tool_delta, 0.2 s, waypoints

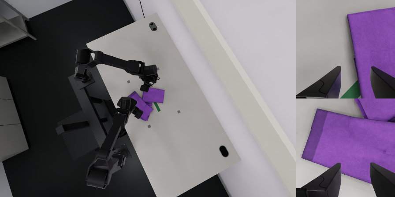R -115 783 42, 17 92 35, 84 5 -54, 34. L 28 773 213, 45 87 -19, -33 -4 -94, 34. Camera 879, 0 99 12, 100 0 0

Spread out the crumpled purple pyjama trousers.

R504473514494494510499 L513503516503495494500
